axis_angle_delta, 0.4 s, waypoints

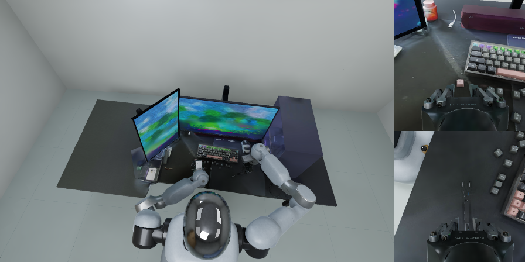R 491 -294 39, -4 12 -99, 95 30 -1, 28. L 543 52 39, 70 12 -71, 16 -99 0, 31. Camera -105 38 1426, 55 2 -83, 8 -100 3

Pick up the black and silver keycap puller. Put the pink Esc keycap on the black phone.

right position: 0.6 -0.3 -3.1; rotation: -0.36 -0.06 0.93 1.2; gripper: 2.8
left position: 2.2 0.5 -3.2; rotation: -0.37 0.01 -0.93 0.5; gripper: 3.1
